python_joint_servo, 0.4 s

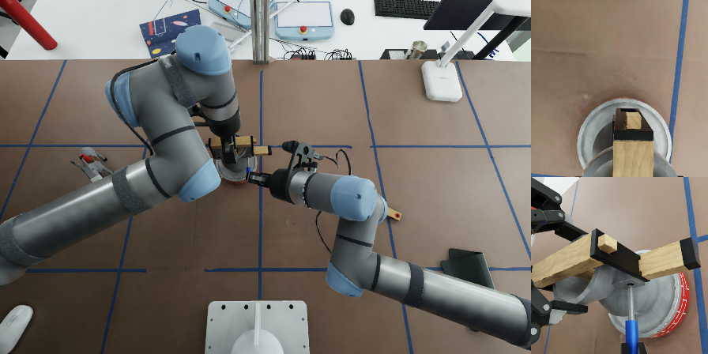R joints 23 -58 85 -30 90 85, 444 18 112, 39 63 -67, 5 -74 -67, 11. L joints -39 -142 -82 -87 -117 203, 525 71 137, 0 -1 -100, 100 8 0, 81. Camera 227 -15 696, 35 -1 -94, -1 -100 1
right.servo_j([0.397, -1.010, 1.491, -0.516, 1.563, 1.484])
right.gripper.move(0.011)
left.servo_j([-0.676, -2.471, -1.437, -1.519, -2.034, 3.540])
left.gripper.move(0.081)

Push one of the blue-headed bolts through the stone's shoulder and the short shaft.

right.servo_j([0.405, -1.003, 1.480, -0.511, 1.571, 1.483])
right.gripper.move(0.000)
left.gripper.move(0.040)
